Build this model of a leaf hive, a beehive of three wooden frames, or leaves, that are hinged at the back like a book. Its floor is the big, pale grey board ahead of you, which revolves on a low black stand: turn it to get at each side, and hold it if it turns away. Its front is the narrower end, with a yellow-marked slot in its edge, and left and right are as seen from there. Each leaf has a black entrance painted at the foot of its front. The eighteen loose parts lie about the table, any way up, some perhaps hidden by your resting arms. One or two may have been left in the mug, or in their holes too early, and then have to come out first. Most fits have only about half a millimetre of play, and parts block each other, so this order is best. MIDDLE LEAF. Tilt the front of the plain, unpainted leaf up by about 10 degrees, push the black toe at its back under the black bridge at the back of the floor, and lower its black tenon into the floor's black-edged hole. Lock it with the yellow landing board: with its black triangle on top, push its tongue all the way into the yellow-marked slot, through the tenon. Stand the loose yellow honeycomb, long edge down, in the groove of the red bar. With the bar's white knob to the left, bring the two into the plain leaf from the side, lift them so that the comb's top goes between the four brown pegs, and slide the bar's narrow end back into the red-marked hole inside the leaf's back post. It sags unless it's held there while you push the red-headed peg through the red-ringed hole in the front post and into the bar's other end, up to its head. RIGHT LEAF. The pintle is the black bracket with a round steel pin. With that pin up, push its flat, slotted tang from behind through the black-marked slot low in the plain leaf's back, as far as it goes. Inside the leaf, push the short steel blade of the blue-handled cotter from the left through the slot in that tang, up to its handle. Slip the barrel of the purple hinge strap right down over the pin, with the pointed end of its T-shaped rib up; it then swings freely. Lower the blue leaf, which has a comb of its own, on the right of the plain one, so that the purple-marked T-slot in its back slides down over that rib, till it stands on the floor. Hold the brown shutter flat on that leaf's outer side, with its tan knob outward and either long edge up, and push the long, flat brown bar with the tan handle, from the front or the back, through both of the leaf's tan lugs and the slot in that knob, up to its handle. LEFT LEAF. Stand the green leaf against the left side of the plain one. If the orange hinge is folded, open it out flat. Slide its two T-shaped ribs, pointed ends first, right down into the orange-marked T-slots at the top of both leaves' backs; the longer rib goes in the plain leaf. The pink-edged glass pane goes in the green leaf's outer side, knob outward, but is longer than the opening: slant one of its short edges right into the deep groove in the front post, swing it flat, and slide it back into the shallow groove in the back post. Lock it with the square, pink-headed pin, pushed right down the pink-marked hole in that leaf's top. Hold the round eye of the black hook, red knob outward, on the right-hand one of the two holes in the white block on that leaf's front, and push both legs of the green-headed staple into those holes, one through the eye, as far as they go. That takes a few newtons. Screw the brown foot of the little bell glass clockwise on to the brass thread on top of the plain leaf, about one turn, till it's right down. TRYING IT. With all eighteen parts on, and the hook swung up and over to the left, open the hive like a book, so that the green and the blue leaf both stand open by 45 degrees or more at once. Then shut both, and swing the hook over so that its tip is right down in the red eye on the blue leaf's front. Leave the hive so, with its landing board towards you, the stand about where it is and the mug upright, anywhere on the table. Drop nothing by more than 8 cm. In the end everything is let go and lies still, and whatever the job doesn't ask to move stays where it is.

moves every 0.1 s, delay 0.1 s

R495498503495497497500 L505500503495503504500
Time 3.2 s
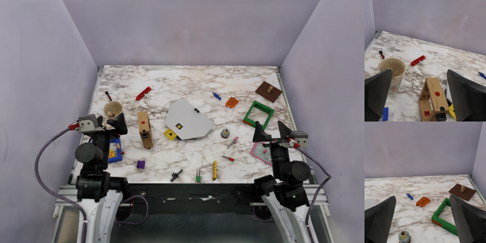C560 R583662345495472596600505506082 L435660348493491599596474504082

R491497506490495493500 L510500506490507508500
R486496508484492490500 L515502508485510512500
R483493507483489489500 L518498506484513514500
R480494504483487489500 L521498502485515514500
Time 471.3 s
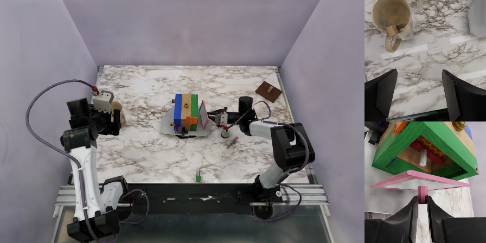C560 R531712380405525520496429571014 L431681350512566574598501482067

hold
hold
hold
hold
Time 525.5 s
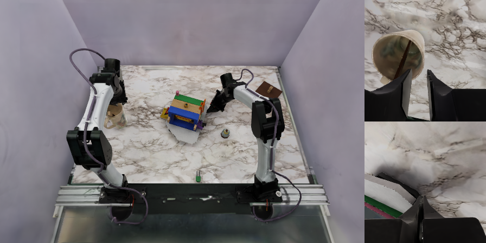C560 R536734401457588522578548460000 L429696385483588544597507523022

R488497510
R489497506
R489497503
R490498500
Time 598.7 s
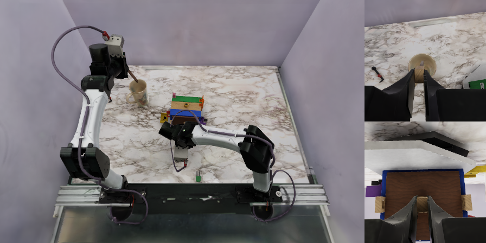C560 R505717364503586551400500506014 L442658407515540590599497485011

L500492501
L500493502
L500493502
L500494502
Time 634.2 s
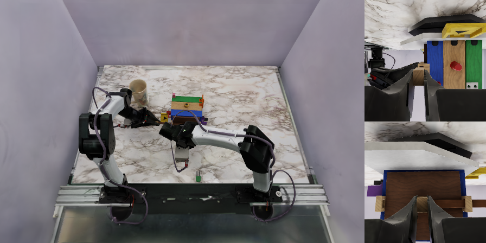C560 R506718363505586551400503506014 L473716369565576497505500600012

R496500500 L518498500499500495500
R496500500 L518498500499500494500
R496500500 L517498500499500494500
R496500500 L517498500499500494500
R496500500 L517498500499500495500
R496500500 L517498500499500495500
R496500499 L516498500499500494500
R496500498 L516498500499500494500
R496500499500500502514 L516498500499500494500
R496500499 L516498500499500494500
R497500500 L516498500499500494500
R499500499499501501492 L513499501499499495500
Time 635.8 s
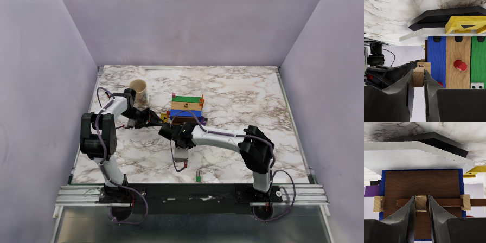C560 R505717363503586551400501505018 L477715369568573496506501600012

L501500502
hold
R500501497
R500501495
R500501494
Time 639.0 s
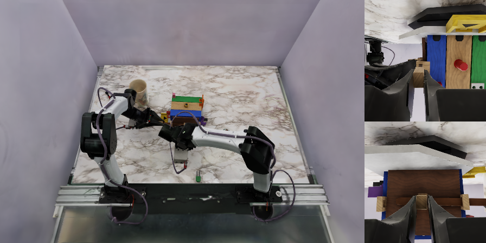C560 R505717362503586551400500506017 L478715369570571495505502600012

R500500500500500500483 L500500500501500501507
R499500501500500500487 L500500500501500501505
R499499501501500500487
R499499502501500500487
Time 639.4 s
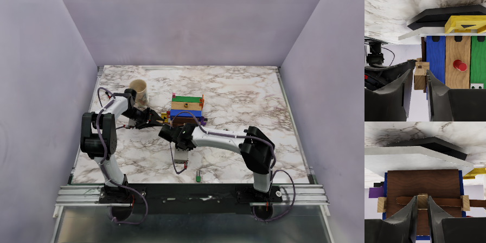C560 R505718361503586550400500506014 L478715369569572496505501600020

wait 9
L499499499
R499499501 L497499499
R500498501502500500490 L496499499
R500498501 L496499499
R500498501 L496500498
R501498502 L495500498
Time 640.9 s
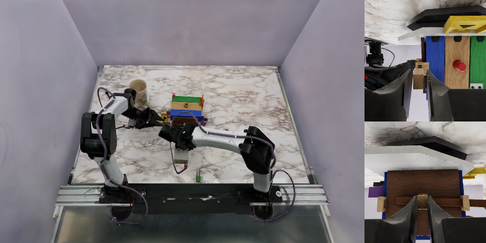C560 R505717362504586551400501505014 L477715369569572496505500600020

R501498501503501500490 L494500498
R501498501 L494500497
R501498501 L494499497
R501499502 L495499497
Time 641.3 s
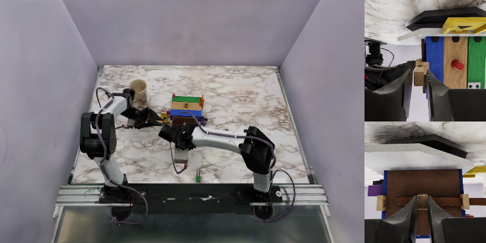C560 R505717362504585552400501506014 L476715369569572497504500600020

R501500501502500501490 L496499497
L497500498
R501500502 L498499498
R500499502 L498500498
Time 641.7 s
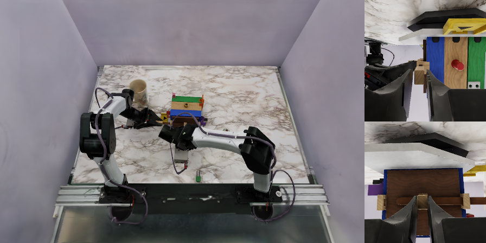C560 R505717362504584554400501505014 L476715369569572496505500600020

L498499498
L498499499
hold
hold
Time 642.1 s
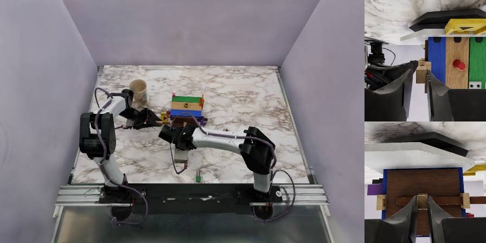C560 R505717362503584554400501506014 L475715368569572495506501600020

hold
hold
hold
hold
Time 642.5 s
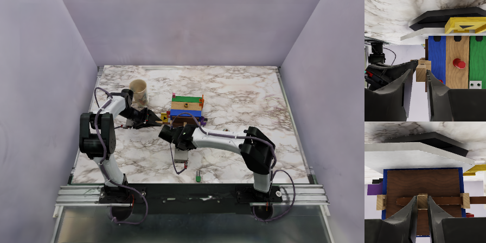C560 R505717362503584554400501505014 L475715369569572496506500600020

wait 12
L501501500499500500495
L500501500499500500495
L500501500499500500494
L500501499499500500494
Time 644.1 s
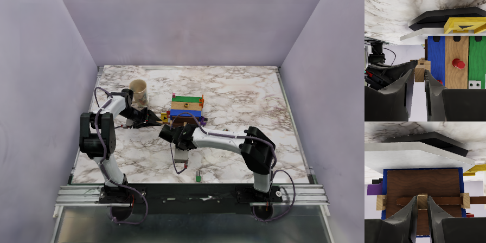C560 R505717362503584554400501505014 L475715369569572496506500600015

L500500499500500500495
L500500499500500500495
L500500499500500500495
L500500499500500500495
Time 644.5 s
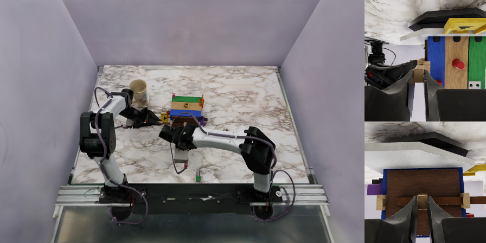C560 R505717362503584554400500505014 L475715369569572496506501600012

L500500499500500500507
hold
hold
hold
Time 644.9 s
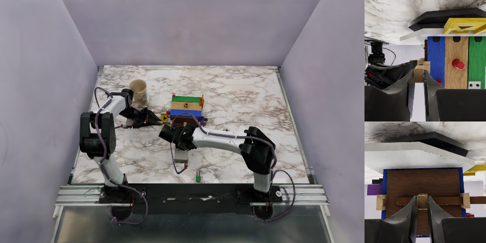C560 R505717362503584554400500505014 L475715369569572496506501600012

L503500499
L505500499
L508500499
L509500499
L510500499
L512500499
L512500499
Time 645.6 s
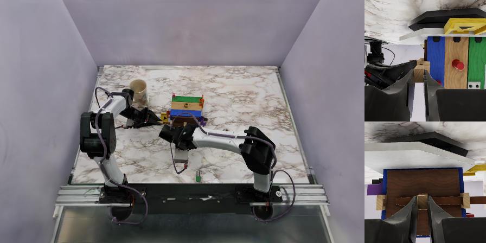C560 R505717362503584554400500505014 L476715369569572495505502600012

L512500499
L511500498
L510500498
L510500498
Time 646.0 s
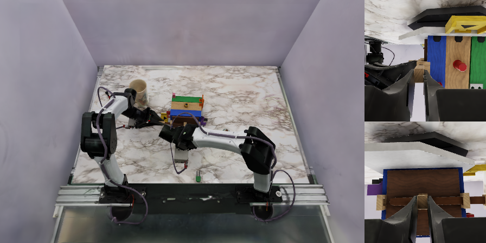C560 R505717362503584554400500505014 L478715369569572495505503600012

L510500499
L511500499
L511499499
L510499499
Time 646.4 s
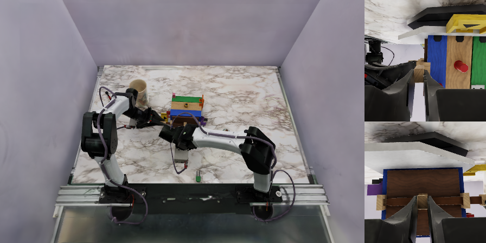C560 R505717362503584554400500505014 L480715369569572494505503600012

L510499499
L511499499
L512499499
L512499499
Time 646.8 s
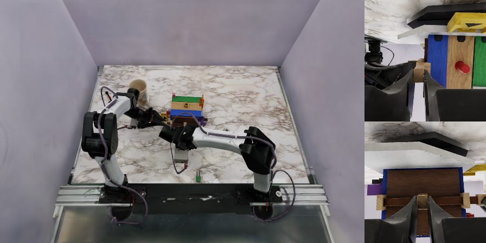C560 R505717362503584554400500505014 L481715369569572494505504600012

L512499499
L512499499
L512499499503500500500
L510499499503500500500
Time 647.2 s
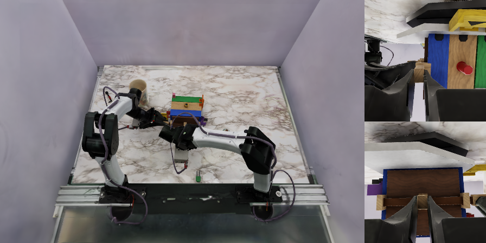C560 R505717362503584554400500505014 L483715369569572494505504600012

L508499499503500500500
L506499499503500500500
L506499499503500500500
L506499500503500500500
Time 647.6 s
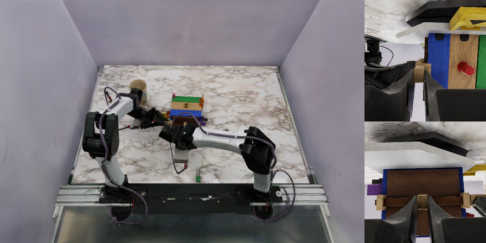C560 R505717362503584554400500505014 L484715369569572494505504600012

L506499500503500500500
L505499500
L503499500
L503499500
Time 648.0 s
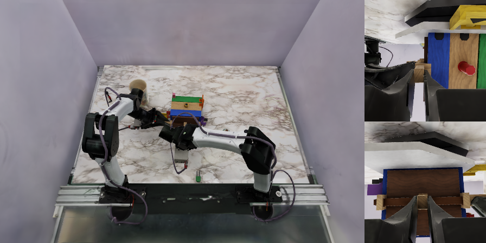C560 R505717362503584554400500505014 L484715369569572495505502600012

L500500500500500500500
hold
hold
hold
L500500500500500500515
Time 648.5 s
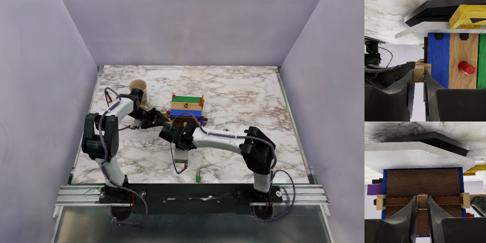C560 R505717362503584554400500505014 L484715369569572496504502600012

L500500500500500500515
L500500500500500500512
L498500498
L498500498
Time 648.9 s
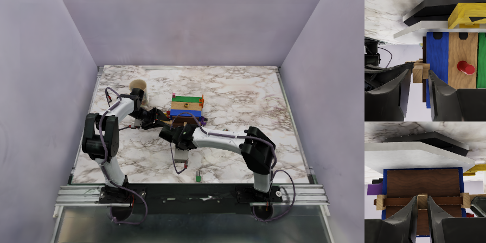C560 R505717362503584554400500505014 L485715369569572496504501600025

L498500498
R500500500500500500516 L498500498
R500500500501500500516 L498500498
R500495496500500500515 L493495499
R503491491 L489490500
R506485484498500497500 L482482501
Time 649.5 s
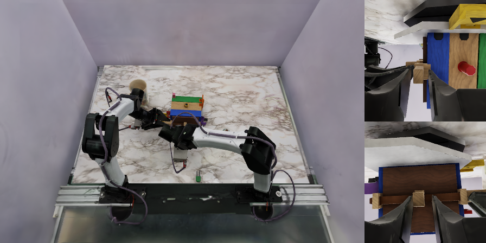C560 R504715363501583556400497505029 L485716368569572495505502600025

R506479479497500496500 L476473503
R507471481497503500500 L478465510508503500500
R510467486497506505500 L482462513514506500500
R517466495498510510531 L489463515520510501500
